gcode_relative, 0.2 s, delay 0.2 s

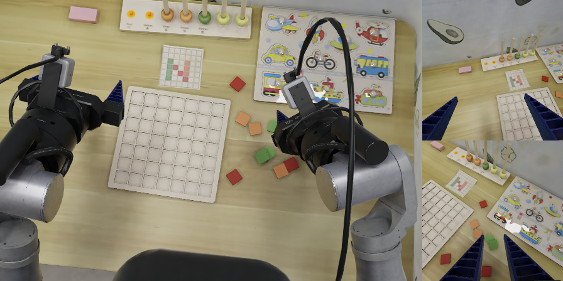R 447 -138 149, 59 36 -72, 57 -82 5, 34. L 441 212 235, 82 -13 -56, -16 -99 0, 103. Camera 135 -28 1126, 24 2 -97, 10 -99 0

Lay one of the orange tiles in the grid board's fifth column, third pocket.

T1 G91 G1 X4.9 Y23.1 Z-30.3 A-1.7 B2.9 C8.6 S33.2
